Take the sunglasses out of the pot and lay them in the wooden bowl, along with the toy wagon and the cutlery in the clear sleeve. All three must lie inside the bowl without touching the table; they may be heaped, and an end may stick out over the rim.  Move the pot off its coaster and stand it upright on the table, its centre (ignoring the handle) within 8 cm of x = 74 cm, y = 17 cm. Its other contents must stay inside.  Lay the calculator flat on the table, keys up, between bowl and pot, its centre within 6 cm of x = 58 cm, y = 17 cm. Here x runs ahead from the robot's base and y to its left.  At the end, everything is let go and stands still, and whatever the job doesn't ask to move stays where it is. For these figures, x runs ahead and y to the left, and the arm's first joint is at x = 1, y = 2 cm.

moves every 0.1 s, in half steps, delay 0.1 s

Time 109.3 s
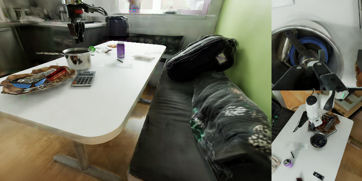C530 R420536445498600502494501400045e392427336

R486480534497464495500
R491484529497468495500
R491484527497470495500
R494486523497474495500
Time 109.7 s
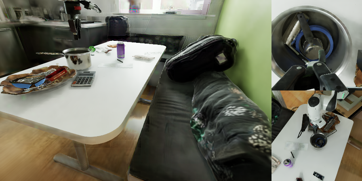C530 R416533450498600501510502401045e392429338

R495488517497480495500
R498490514497484495500
R500492510495484495500
R498490510495484495500
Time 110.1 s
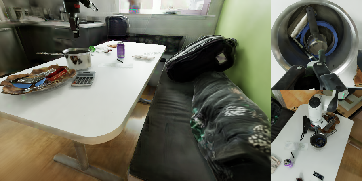C530 R414531454498600502521502402045e391431340

R498490512497484495500
R498490512497484495500
R501494506497488495500
R506496503497492495500
